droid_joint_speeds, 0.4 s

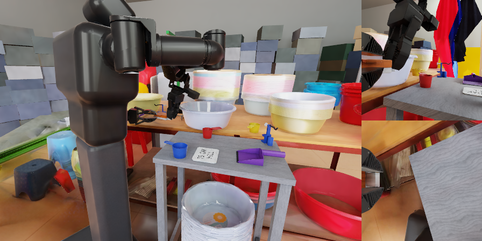R joints -95 -23 93 -110 126 -66 -35, 383 24 99, -5 26 -97, -98 -18 0, 24. L joints -52 75 -117 -137 -43 34 37, 312 87 105, 71 -71 0, -1 -1 -100, 18. Camera -275 -706 360, 68 68 -28, 71 -71 0

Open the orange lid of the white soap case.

[0.00, 0.00, 0.00, 0.00, 0.00, 0.00, 0.00, 1.00, -0.03, -0.06, 0.03, 0.03, 0.03, 0.01, -0.05, 1.00]
